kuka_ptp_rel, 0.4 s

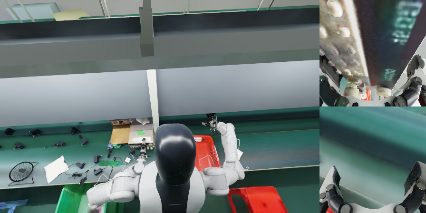R joints -65 -41 90 -77 -39 -31 47, 555 -443 158, 74 31 -60, 38 -93 -2, 120. L joints 88 -41 -36 -118 -28 -14 49, 383 179 144, 98 -13 -13, 13 -1 99, 119. Camera -90 42 1258, 62 -2 -79, -6 -100 -3

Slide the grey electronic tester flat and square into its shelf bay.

L: PTP_REL {A1 -0.10, A2 -0.33, A3 0.02, A4 0.33, A5 0.27, A6 -0.02, A7 0.06}
L: GRIP(114.7)
